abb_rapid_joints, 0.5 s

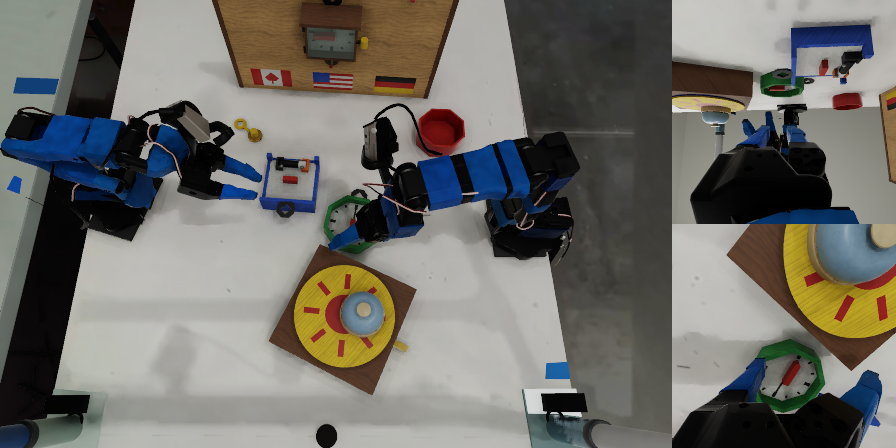R joints -11 3 2 77 10, -60 -86 73, -3 13 -99, -37 92 13, 73. L joints -10 -60 65 25 92, -4 91 120, -5 -87 -49, 100 -6 1, 18. Camera -258 -45 623, 37 2 -93, 7 -100 0
T_ROB_R: MoveAbsJ [-10.5,3.4,1.5,77.3,9.8], vmax, fine, tool0;
T_ROB_R: g_MoveTo 72.7;
T_ROB_L: MoveAbsJ [-10.1,-60.2,64.6,24.7,92.3], vmax, fine, tool0;
T_ROB_L: g_MoveTo 18.1;

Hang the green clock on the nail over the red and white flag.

T_ROB_R: MoveAbsJ [-16.8,-0.4,-3.1,78.0,46.4], vmax, fine, tool0;
T_ROB_R: g_MoveTo 73.4;
T_ROB_L: MoveAbsJ [-11.7,-42.9,56.3,18.6,91.1], vmax, fine, tool0;
